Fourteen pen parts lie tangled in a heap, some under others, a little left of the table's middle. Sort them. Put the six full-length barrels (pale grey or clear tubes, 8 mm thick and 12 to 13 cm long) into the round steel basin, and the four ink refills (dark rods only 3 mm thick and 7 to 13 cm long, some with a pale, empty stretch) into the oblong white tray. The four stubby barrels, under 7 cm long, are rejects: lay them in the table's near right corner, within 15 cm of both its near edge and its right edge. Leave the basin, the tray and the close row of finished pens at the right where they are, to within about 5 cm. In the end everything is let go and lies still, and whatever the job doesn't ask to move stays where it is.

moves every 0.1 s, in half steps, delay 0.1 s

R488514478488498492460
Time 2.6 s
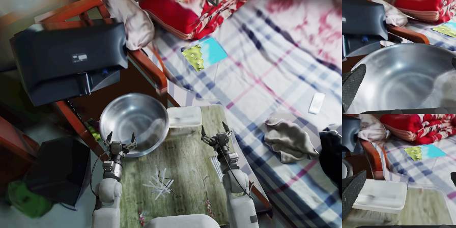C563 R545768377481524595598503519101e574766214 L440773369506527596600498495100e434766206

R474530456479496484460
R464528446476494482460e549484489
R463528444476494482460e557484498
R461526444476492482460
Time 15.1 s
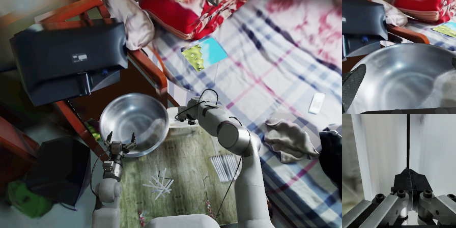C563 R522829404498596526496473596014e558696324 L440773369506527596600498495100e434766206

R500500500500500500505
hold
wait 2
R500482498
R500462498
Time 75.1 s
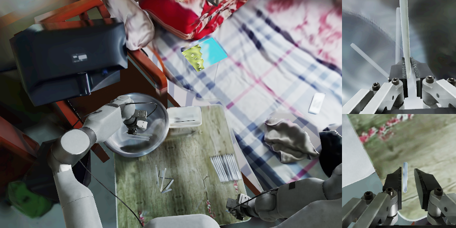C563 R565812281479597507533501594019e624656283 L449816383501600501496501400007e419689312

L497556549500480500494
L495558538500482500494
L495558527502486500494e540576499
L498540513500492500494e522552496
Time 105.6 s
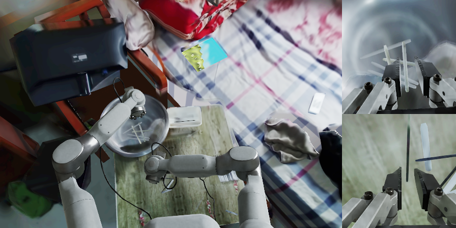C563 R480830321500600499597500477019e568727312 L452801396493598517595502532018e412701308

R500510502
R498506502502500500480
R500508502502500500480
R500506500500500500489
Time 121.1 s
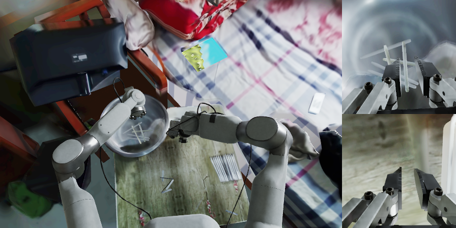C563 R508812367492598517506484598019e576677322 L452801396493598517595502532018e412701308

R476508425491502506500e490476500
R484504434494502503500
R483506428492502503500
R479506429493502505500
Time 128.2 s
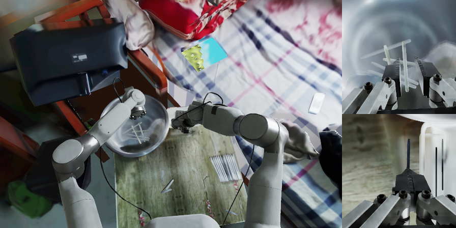C563 R509810385481597517500483598002e570675323 L452801396493598517595502532018e412701308

R520512578506498501499
R522514575506498499499
R526524573508500499499
R525532571508500499499e486570501
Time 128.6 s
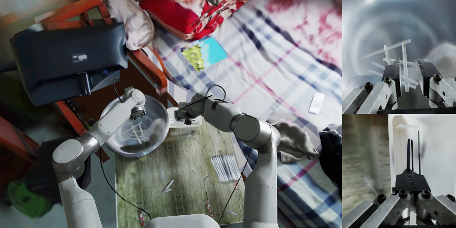C563 R512812399480596521499478598002e567684324 L452801396493598517595502532018e412701308

R523548557506498499499e484584499
R513556550506500501499
R510560535
R510558523504500499499
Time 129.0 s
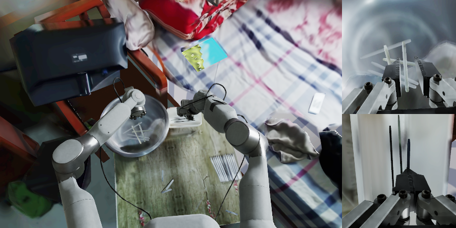C563 R515823408480595524496475597002e563697324 L452801396493598517595502532018e412701308

R511540514
R509522506
R505506505502500500518
R505502503502500500518e508508497
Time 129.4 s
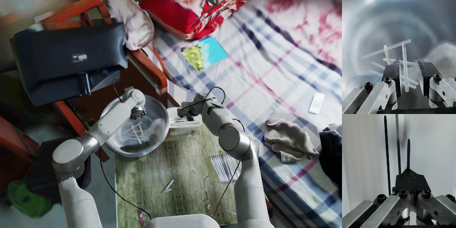C563 R516828409480595525496474596009e559705323 L452801396493598517595502532018e412701308

R504502501500500498515
R500502498498502500505
R498500502
hold
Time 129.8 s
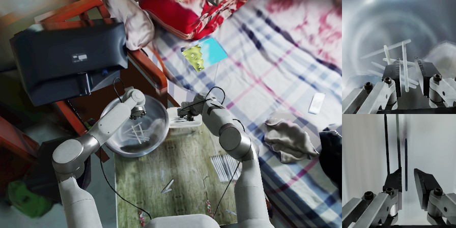C563 R516828409480595525496474597019e559705322 L452801396493598517595502532018e412701308

hold
hold
R500480498
R500460498
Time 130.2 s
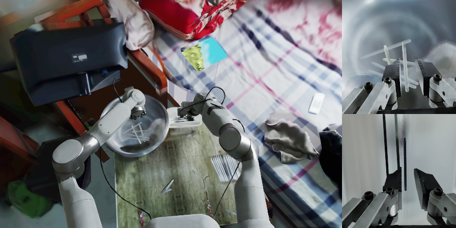C563 R516828409481595524497475597019e561703323 L452801396493598517595502532018e412701308

R495434495
R491424485
R482424471e561436499
R479428463e562444495
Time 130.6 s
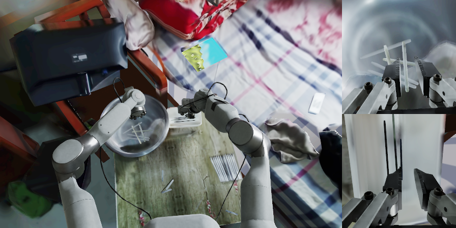C563 R517813406482595525497474597019e569692324 L452801396493598517595502532018e412701308

R475456474
R484480489
R497498496
hold
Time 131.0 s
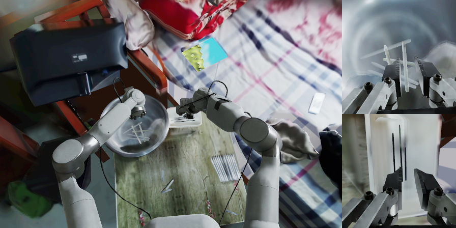C563 R514809403481595524496474597019e574688323 L452801396493598517595502532018e412701308

R501498504
R501498504
R500498502
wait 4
R491502473494516503500
R480504447491532504500
R468506429487534505500
R463506423485532507500
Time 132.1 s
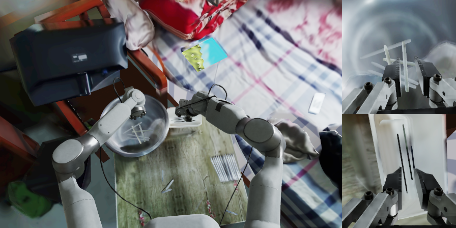C563 R511809395484596523519480596019e578688322 L452801396493598517595502532018e412701308

R468506427487534506500
R470510424487536505500
R465510421487534505500e492478503
R465508423487534505500e471450509
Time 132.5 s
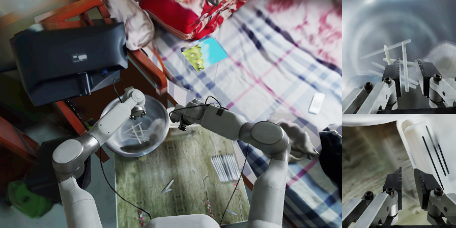C563 R505810383485597518543490590019e580688321 L452801396493598517595502532018e412701308

R481506432489534498500
R481506432489534498500
R476508425488534500500e486488503
R474508425490534500500
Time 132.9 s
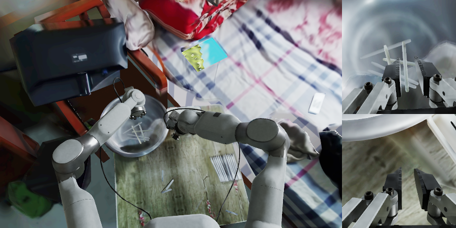C563 R501811370489598514566496575019e577683322 L452801396493598517595502532018e412701308

R477508429492534499500
R470508426490536502500
R470508426488536500500e475494507
R470508426490536500500e473494507
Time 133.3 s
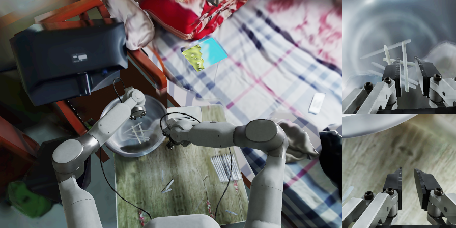C563 R496813357493599509584501554019e575683323 L452801396493598517595502532018e412701308

R475506431493534497500
R476508427491536498500
R470508424490536500500
R472508426490536500500e511572494
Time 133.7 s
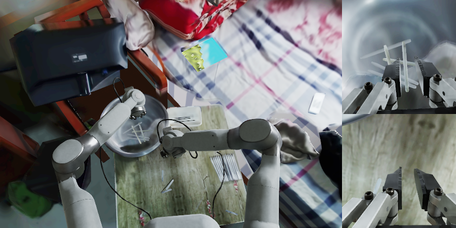C563 R492813344497600506596502529019e572686323 L452801396493598517595502532018e412701308

R481506455494520499500e523576490
R477508451492520501500
R479504455496524499500
R481506451494522499500e504562489
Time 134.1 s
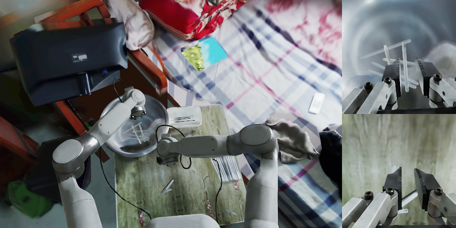C563 R489814335499600503600500510019e574698322 L452801396493598517595502532018e412701308

R488504468496512499500e515568483
R489506472496510501500
R487504474498508500500
R489504474498506500500e506546487
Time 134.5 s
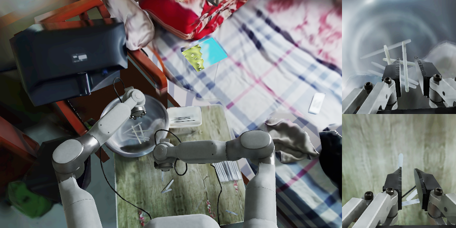C563 R488815331500600502600500503019e575706320 L452801396493598517595502532018e412701308

R490502477498506500500e509552482
R489504476496508501500
R490504481496506501500
R492504481498504500500
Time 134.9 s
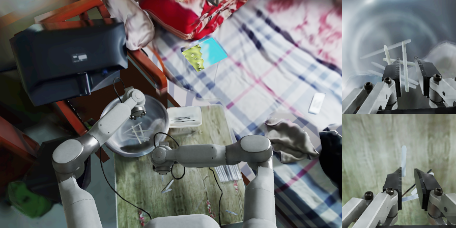C563 R486815328500600501600500498019e575712318 L452801396493598517595502532018e412701308

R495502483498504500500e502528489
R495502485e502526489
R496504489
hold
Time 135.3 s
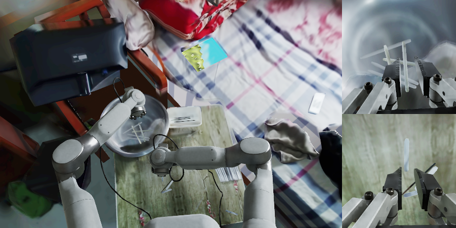C563 R486816326500600500600500497019e575715317 L452801396493598517595502532018e412701308

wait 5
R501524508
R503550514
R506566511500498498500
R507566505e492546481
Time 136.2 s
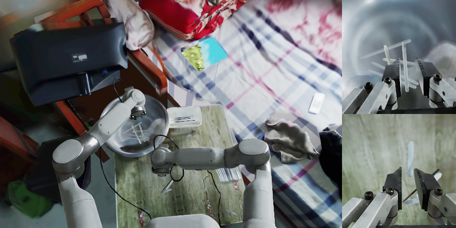C563 R485823328500600500600500498019e574718316 L452801396493598517595502532018e412701308

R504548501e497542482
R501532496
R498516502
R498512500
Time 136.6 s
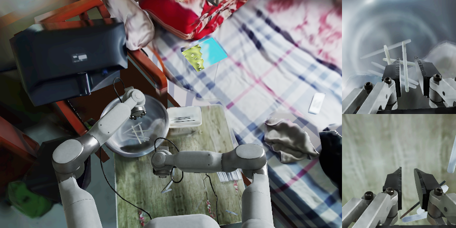C563 R486830328500600500600500498019e574723314 L452801396493598517595502532018e412701308

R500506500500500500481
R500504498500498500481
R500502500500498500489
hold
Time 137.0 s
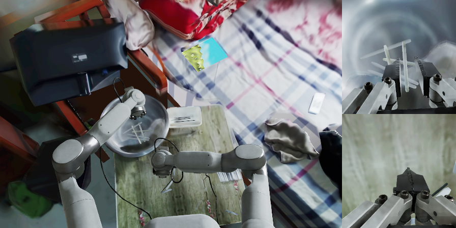C563 R486831328500600500600500499000e573724313 L452801396493598517595502532018e412701308

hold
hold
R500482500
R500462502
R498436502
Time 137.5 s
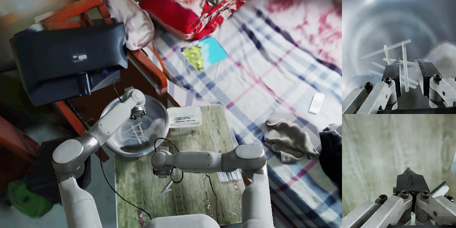C563 R486826327501600499600499499000e575722314 L452801396493598517595502532018e412701308

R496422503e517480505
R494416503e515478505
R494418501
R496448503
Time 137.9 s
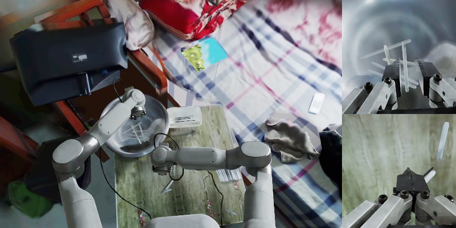C563 R486813327501600499600499499000e577719315 L452801396493598517595502532018e412701308

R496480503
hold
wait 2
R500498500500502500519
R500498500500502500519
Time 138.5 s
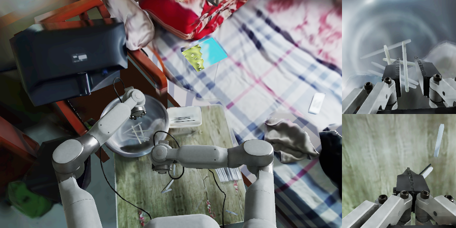C563 R486810328500600500600500499002e577717316 L452801396493598517595502532018e412701308

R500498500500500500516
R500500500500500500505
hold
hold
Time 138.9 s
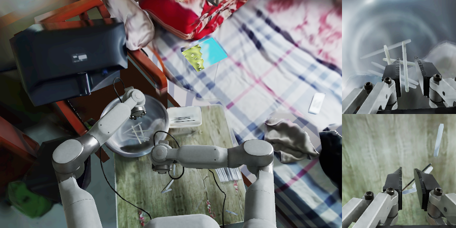C563 R486810328500600500600500498018e579717315 L452801396493598517595502532018e412701308

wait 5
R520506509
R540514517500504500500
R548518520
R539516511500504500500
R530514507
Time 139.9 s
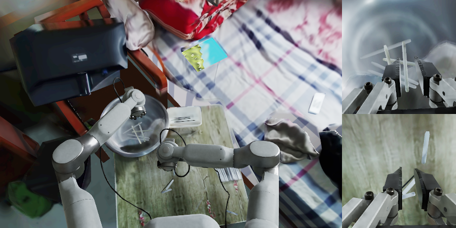C563 R494813332500600500600500495018e583716314 L452801396493598517595502532018e412701308

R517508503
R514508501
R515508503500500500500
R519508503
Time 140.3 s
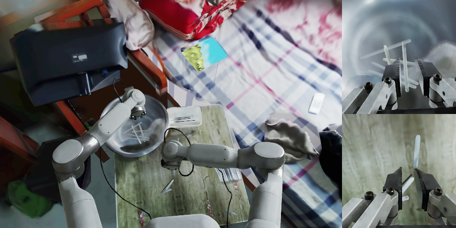C563 R498814333500600500600500494018e587716313 L452801396493598517595502532018e412701308

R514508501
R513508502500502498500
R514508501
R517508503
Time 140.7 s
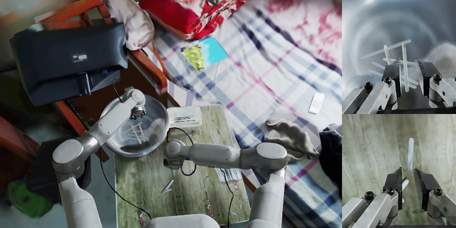C563 R500815334500600500600500493018e588716312 L452801396493598517595502532018e412701308

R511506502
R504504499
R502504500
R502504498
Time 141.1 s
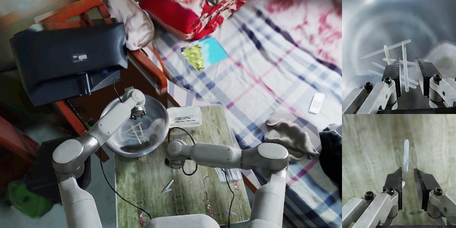C563 R501815334501600500600499493018e589716312 L452801396493598517595502532018e412701308

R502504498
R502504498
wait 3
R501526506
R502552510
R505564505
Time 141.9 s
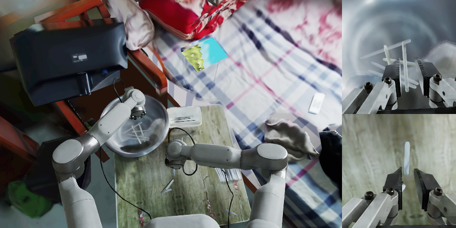C563 R501820335500600501600500494018e588717311 L452801396493598517595502532018e412701308

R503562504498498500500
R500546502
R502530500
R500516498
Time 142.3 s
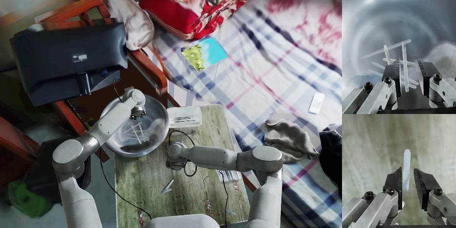C563 R502830336500600500600500494018e587721310 L452801396493598517595502532018e412701308

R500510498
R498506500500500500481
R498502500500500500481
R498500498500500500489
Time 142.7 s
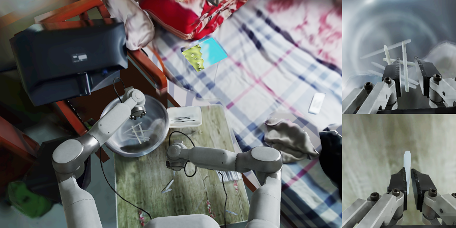C563 R502831336500600500600500494007e586722310 L452801396493598517595502532018e412701308

R498500498500500500494
R498500498500500500494
R498500498500500500494
R500480500
R500462500
R497434505
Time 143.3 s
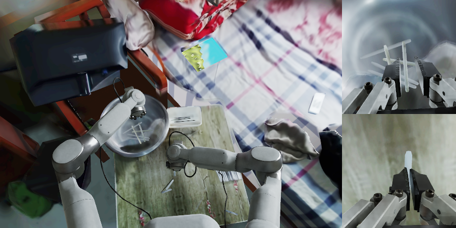C563 R502828335501600499600499494007e587721310 L452801396493598517595502532018e412701308

R497420505e519478503
R495414505e517476503
R492416503
R495446505
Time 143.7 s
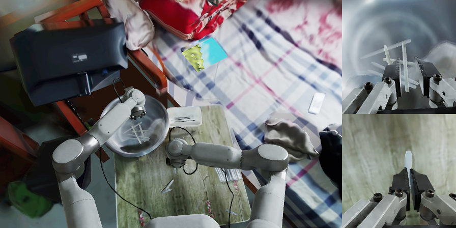C563 R502812335501600500600499494007e590716311 L452801396493598517595502532018e412701308

R497478505
hold
hold
hold
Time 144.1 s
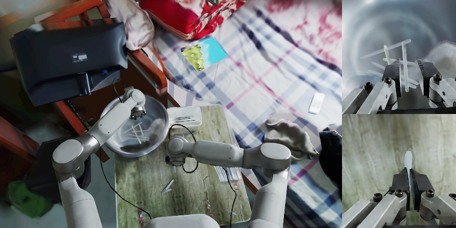C563 R502811335500600500600500494007e592714311 L452801396493598517595502532018e412701308

R522502486500488500494
R546506471500476500494
R558510461500472500494
R553508458500472500494
R553508458500472500494
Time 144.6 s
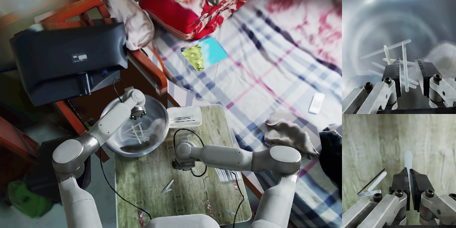C563 R513813328500600500599500515007e602712306 L452801396493598517595502532018e412701308

R553508458500470500494
R555508457500472500494e547466477
R555508457500472500494e545462478
R560508460500470498494
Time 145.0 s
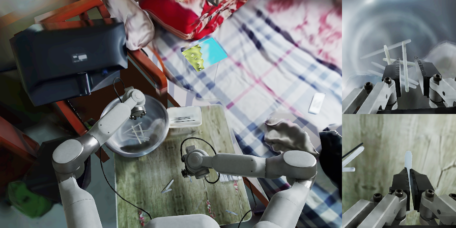C563 R524814320500600501594499535007e611707300 L452801396493598517595502532018e412701308

R557510457498472500494
R553508458498472500494
R555510455500472500494e538462473
R554510453500472500494e534458475
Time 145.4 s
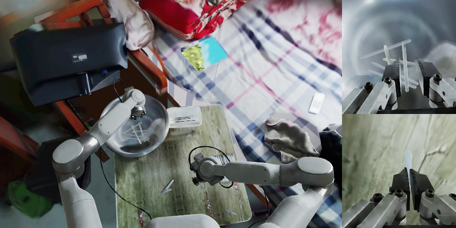C563 R533816313499600501586500551007e619702294 L452801396493598517595502532018e412701308

R561508456498472498494
R557508459498472498494
R557510459500474500494
R559508458500472498494
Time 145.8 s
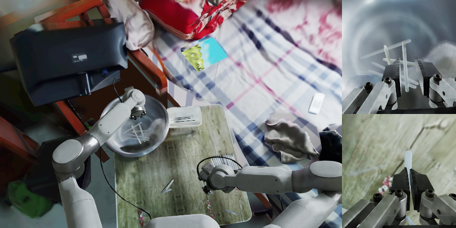C563 R544818305499600502574500568007e625693289 L452801396493598517595502532018e412701308

R561508454498472498494e512442488
R559508458500472498494
R561510458500474498494
R557512455498474498494e516466475
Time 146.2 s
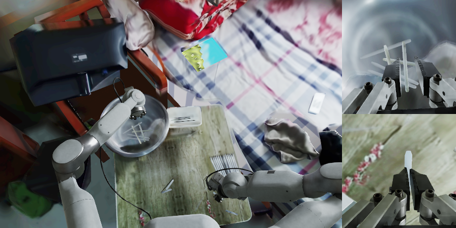C563 R557821295500600501556499583007e629684284 L452801396493598517595502532018e412701308

R557514457498474498494e511464482
R558518461500472500494
R557522459498474500494
R546530465498480498494e486478521
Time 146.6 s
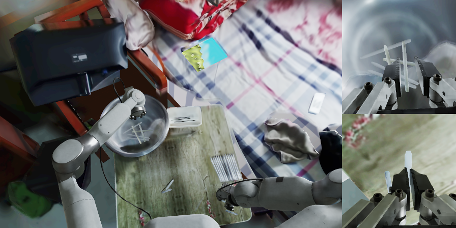C563 R567824287499600501540500592007e630679282 L452801396493598517595502532018e412701308

R539538479500484498494e470486548
R527530491499488496494
R515518495
R504508499500500500514
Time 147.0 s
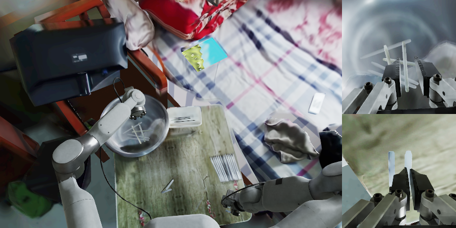C563 R571829284500600500533500595007e627677286 L452801396493598517595502532018e412701308

R502502502500500500513e487492517
R502502502500500500511e487492517
R503500504
R505500503
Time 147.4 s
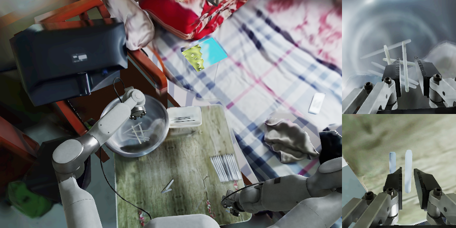C563 R571830284500600500533500594019e626677288 L452801396493598517595502532018e412701308

hold
hold
R496468501
R494436501
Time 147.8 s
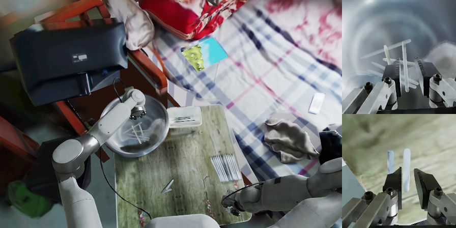C563 R572828285500600500533500594019e626674287 L452801396493598517595502532018e412701308

R469410510e492424491
R452402517e475416509
R466438514
R486480503
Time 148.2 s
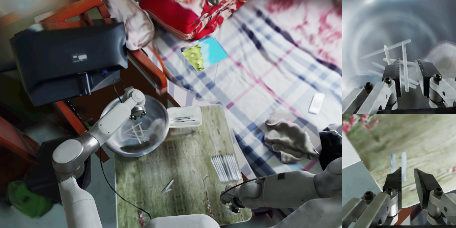C563 R566812288499600501533499594019e625664286 L452801396493598517595502532018e412701308

R501498494
R499498496
R499500496
R499500496
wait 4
R473502507500494502500
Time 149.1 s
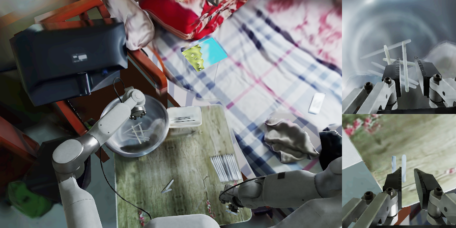C563 R565812287499600500532500595019e622662289 L452801396493598517595502532018e412701308

R446504514499486504500
R433504523499482504500e429496580
R433504525501482504500e418490584
R434506526501480504500
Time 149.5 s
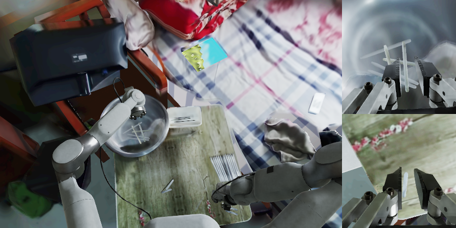C563 R552812290497600499521502598019e612662300 L452801396493598517595502532018e412701308

R433506523499482506500
R431506525501482506500e425496555
R431506525501482506500e414490554
R436506526501482504500
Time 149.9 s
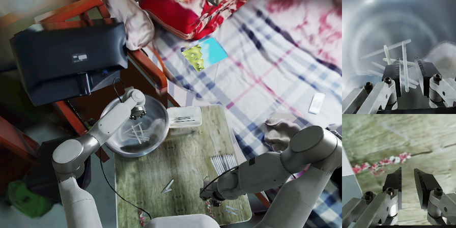C563 R539813293493600498507503600019e598662310 L452801396493598517595502532018e412701308

R436506526501484506500
R432504527501482506500
R429504525501482506500e427496532
R430506527503482506500e422496529
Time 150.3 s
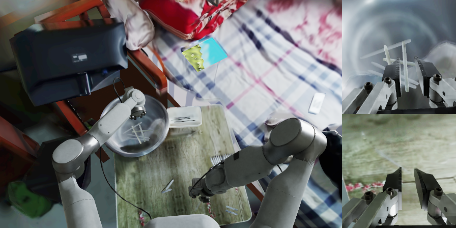C563 R525814297489599497495503600019e585663317 L452801396493598517595502532018e412701308

R434506526503482506500
R432504527501484506500
R430504527501484506500
R455502521503490504500
